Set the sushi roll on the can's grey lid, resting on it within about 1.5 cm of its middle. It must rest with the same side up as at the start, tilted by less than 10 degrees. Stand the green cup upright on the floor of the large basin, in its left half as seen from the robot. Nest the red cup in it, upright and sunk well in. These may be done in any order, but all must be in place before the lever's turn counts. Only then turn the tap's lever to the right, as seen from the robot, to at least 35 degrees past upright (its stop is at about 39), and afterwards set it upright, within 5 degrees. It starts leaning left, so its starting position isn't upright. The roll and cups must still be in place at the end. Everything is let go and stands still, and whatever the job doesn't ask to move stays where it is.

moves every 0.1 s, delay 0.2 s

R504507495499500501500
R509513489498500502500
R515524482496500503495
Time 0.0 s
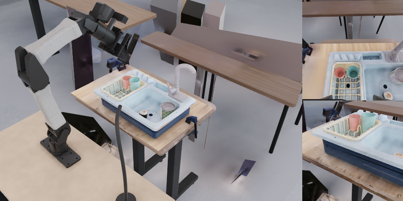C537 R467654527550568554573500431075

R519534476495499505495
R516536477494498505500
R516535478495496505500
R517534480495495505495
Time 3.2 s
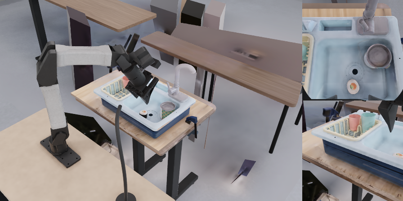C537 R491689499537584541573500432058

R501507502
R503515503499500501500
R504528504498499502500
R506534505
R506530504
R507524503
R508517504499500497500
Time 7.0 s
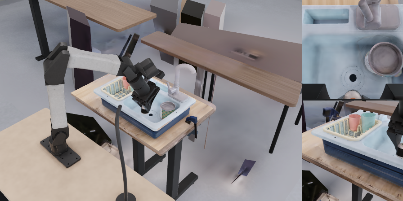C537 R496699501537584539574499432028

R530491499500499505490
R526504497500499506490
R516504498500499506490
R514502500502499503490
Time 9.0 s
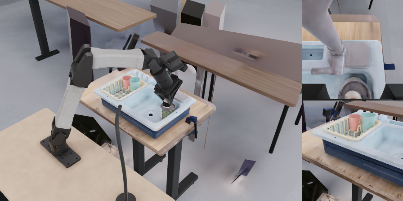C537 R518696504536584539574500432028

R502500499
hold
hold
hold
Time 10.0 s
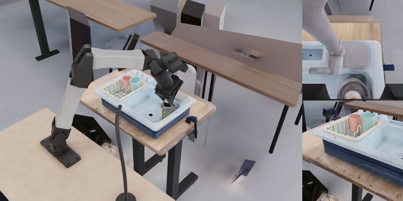C537 R519696503536584541574500433028

R500499500500501500521
hold
hold
hold
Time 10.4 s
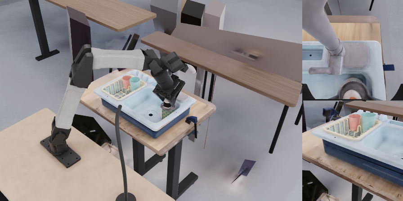C537 R519696503536584541574500433051

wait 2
R500490500
R499481499
R494465502500503500500
R487454505500505501500
R474465514499511503500
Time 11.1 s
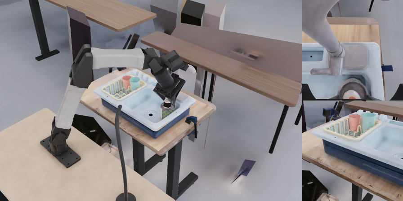C537 R519693503538583541574500433050

R463480520498516505500
R460493520498515506500
R458495521498518506505
R462493518499522503505
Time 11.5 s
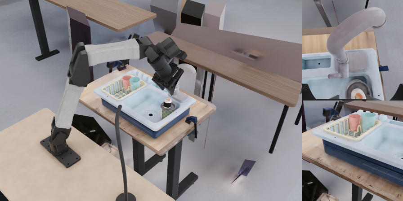C537 R516684509541583538568500427050

R469491512499521501500
R469489514499522500500
R470488519499522499500
R473490516499520499500
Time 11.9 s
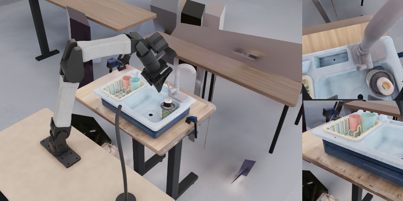C537 R505685516542586530556502417056

R469492516499521500504
R466492515499523500500
R468493510499521500500
R465492511499521501500
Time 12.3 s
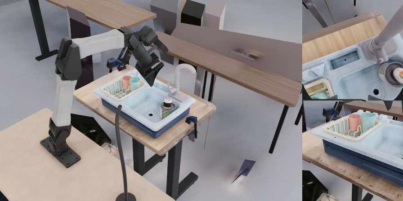C537 R497684526546586523542501409058

R465492512498522501500
R469491508498521501500
R472490510498519500505
R477493508498518500505
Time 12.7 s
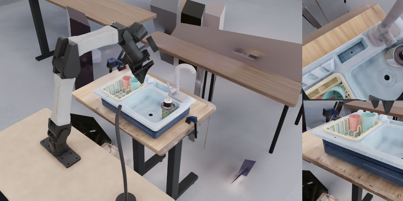C537 R487684533548586513525501403059

R480498506497517501500
R482501504497515502500
R485501501497512501500
R487499500497510501500
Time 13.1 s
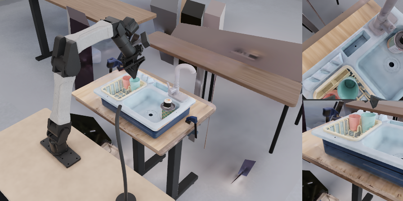C537 R481682538550586507511502401065

R489498499497508500500
R490497501498507500500
R490498500497506500500
R490498501497506500500
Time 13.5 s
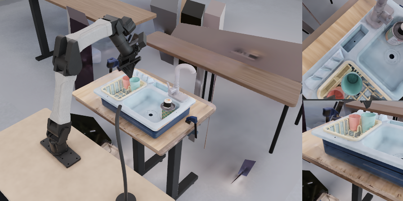C537 R478682540550587502502501400065

R491498500497505500500
R493498498498503500500
R495498496498502500500
R497498495
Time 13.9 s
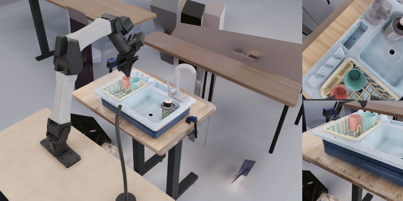C537 R476682542550587500497501400065

R497498495
R497498495
R497498495
R497498496
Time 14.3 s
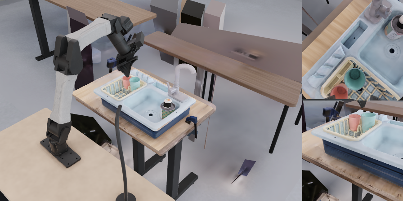C537 R475682542549587499496501400065

R498497498
R499497499
R500497500
R500498501
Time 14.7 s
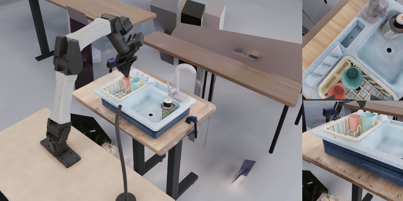C537 R475682541549587497496499400065

R500498501
R500498501
R501498501
hold
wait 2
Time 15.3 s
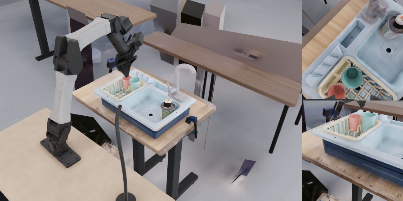C537 R475682541550587497496499400065

hold
R506504500
R513508500
R520516500
R524522502
R524526501
R516531501498499502500
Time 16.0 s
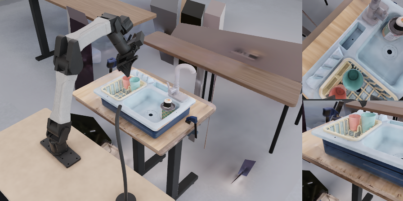C537 R477682541551586498495500400065

R509531502498498502500
R505528503499498502500
R504524503
R504518503
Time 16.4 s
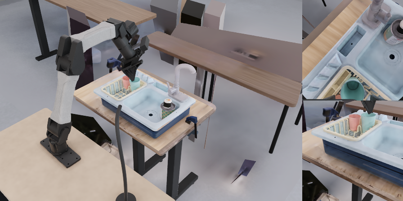C537 R481688541551586496495499400065

R503517502
R503517501
R502518500
R502517500
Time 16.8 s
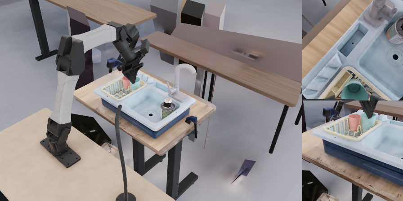C537 R482691541551586497495499400065

R502514500
R502511500
R501509500
R501507499
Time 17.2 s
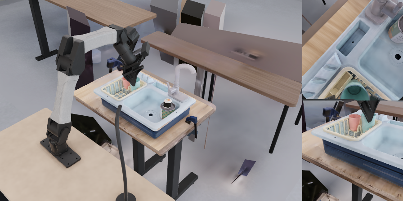C537 R482694541551586496495499400065

R501507499
R501508498
R500506498
R500504499
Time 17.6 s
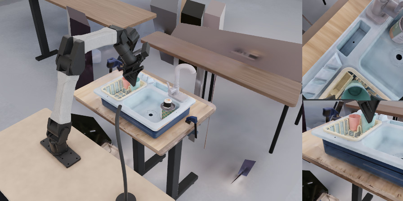C537 R482695542551586497495499400065

hold
hold
hold
hold
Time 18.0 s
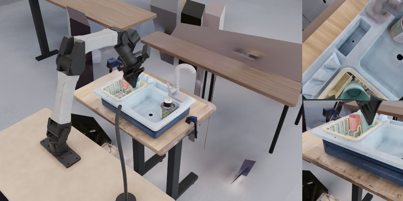C537 R482697541550587497496499400065

hold
R500499499500500500466
R500499500500500500466
R500499500500500500479
